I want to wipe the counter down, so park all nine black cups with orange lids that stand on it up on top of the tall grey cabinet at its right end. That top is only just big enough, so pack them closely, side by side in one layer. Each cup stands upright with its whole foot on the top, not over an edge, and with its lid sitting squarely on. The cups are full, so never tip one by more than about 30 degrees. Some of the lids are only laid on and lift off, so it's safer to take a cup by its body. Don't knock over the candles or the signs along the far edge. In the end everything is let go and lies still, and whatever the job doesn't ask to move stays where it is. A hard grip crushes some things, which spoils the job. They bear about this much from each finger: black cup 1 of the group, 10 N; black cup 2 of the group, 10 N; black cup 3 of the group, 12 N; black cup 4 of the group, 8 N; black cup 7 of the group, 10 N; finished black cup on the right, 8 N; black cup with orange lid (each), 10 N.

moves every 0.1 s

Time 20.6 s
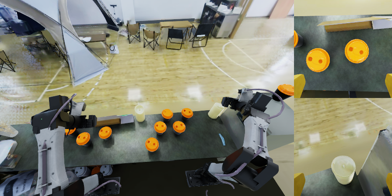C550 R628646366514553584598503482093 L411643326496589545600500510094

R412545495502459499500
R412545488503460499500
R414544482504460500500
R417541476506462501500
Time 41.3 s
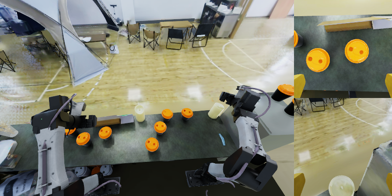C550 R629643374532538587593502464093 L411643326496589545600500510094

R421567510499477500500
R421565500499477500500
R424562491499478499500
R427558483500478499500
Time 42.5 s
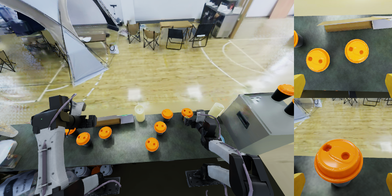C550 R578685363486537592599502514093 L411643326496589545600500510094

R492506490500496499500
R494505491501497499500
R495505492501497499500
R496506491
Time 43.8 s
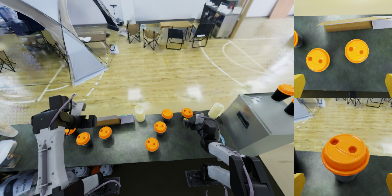C550 R576685361483534592598501518093 L411643326496589545600500510094

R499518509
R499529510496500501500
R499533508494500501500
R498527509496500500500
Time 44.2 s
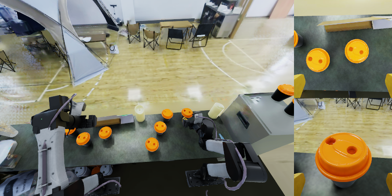C550 R576691365483533593598500518093 L411643326496589545600500510094

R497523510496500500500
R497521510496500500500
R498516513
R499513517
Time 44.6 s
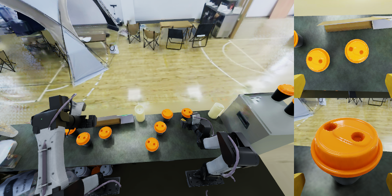C550 R574698366482537591598501519093 L411643326496589545600500510094

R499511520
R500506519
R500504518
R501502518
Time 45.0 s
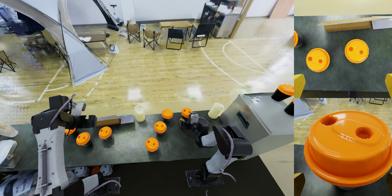C550 R573701369481537591598501520093 L411643326496589545600500510094

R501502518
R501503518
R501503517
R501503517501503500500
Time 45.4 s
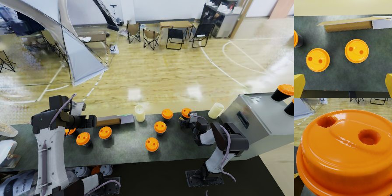C550 R573703372480537591598501521093 L411643326496589545600500510094

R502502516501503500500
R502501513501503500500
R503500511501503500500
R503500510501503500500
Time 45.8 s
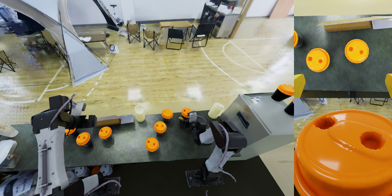C550 R573703373481537591598501520093 L411643326496589545600500510094

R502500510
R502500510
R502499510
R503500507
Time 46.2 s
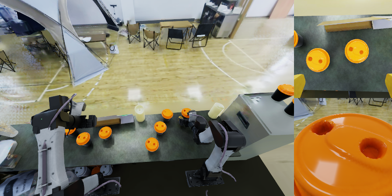C550 R573703375482536592598500519093 L411643326496589545600500510094

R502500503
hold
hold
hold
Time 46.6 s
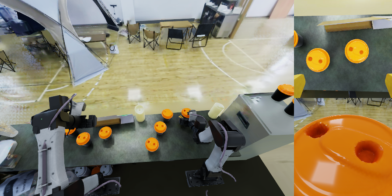C550 R573703375483536592598500518093 L411643326496589545600500510094

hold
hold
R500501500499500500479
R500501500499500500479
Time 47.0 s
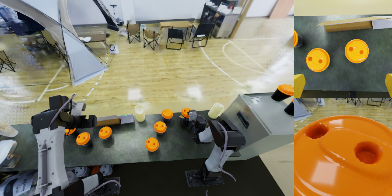C550 R573703375483536592598501518078 L411643326496589545600500510094

R500500500500500500489
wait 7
R500498500
R500496500
R500491500
R500487500
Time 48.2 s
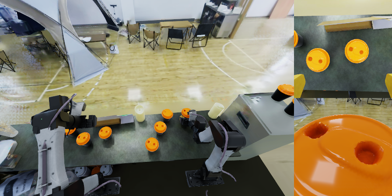C550 R573703375483537591598501518073 L411643326496589545600500510094

R499476500
R499465501
R500453504504500500500
R501447506506500500500
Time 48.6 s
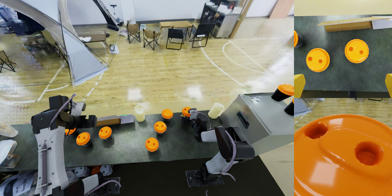C550 R573696374483541590598501518073 L411643326496589545600500510094

R501459505506500500500
R501474504505500500500
R500488502
R501492501
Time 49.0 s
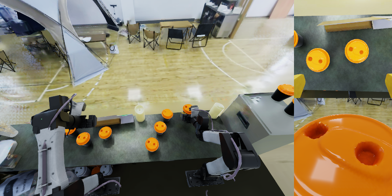C550 R573690375483538591598501518073 L411643326496589545600500510094

R501491502
R501491502
R501491502
R500493501
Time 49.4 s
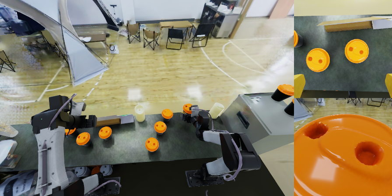C550 R573688375483537591598501518073 L411643326496589545600500510094

R500496501
hold
hold
hold
R508488495500502501500
